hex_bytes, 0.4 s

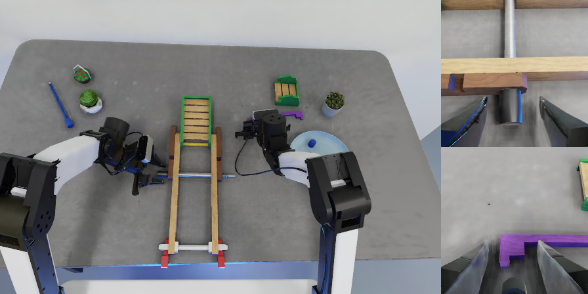R 179 829 554, -14 53 84, 99 -1 16, 44. L -107 823 355, 71 71 0, 1 -1 -100, 49. Camera 842, 7 88 48, 100 -8 0

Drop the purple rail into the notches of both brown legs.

7FC80780580780A804FFF8008008008008008006A5
